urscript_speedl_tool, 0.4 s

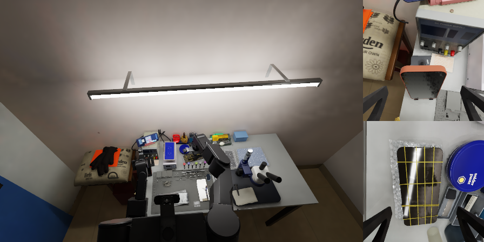R 83 1125 730, -11 99 11, -32 -14 94, 91. L -287 1044 605, -14 79 60, 97 0 24, 99. Camera 1196, -1 72 70, 100 2 0

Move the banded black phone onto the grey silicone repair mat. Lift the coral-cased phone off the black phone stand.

speedl(in_tool([-0.006, -0.008, 0.035, 0.07, -0.03, -0.01]), a=5) # right
rq_move(24) # right
speedl(in_tool([0.000, 0.001, 0.000, 0.00, 0.00, 0.00]), a=5) # left
rq_move(2) # left
